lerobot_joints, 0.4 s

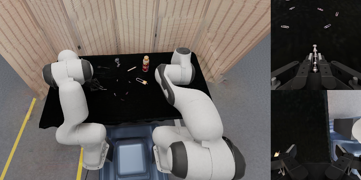R joints -1 -40 1 -154 -1 111 46, 319 -255 288, -5 -2 -100, -100 1 5, 85. L joints 3 31 18 -124 -57 114 111, 471 286 24, -3 -72 -70, -100 4 0, 11. Camera -198 -44 1131, 51 2 -86, 4 -100 0
{"right_j1.pos": -0.7, "right_j2.pos": -39.8, "right_j3.pos": 0.6, "right_j4.pos": -154.1, "right_j5.pos": -0.7, "right_j6.pos": 111.3, "right_j7.pos": 45.6, "right_grip.pos": 100, "left_j1.pos": 3.3, "left_j2.pos": 30.8, "left_j3.pos": 18.3, "left_j4.pos": -124.3, "left_j5.pos": -57.4, "left_j6.pos": 114.1, "left_j7.pos": 111.5, "left_grip.pos": 13}

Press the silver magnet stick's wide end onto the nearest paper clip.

{"right_j1.pos": -0.7, "right_j2.pos": -39.8, "right_j3.pos": 0.6, "right_j4.pos": -154.1, "right_j5.pos": -0.7, "right_j6.pos": 111.3, "right_j7.pos": 45.6, "right_grip.pos": 100, "left_j1.pos": -2.3, "left_j2.pos": 22.2, "left_j3.pos": 19.8, "left_j4.pos": -130.3, "left_j5.pos": -52.8, "left_j6.pos": 122.4, "left_j7.pos": 104.8, "left_grip.pos": 0}
